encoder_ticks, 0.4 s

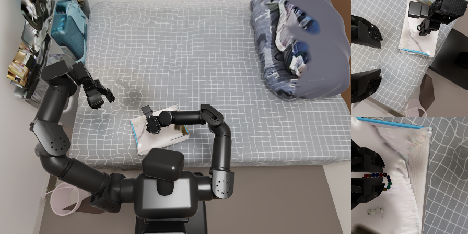R joints -93 -12 102 -97 -154 22 -70, 386 100 168, 23 10 -97, 40 -92 0, 10. L joints -158 37 -162 -75 52 -56 -92, 425 325 484, -9 -3 -99, -49 87 2, 50. Camera 7 -39 1360, 36 -1 -93, -2 -100 0
995,1912,3208,942,296,2303,1257,10,250,2470,206,1196,2642,1415,997,50

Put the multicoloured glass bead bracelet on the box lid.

993,1914,3208,946,292,2311,1260,25,250,2470,206,1196,2642,1415,997,50
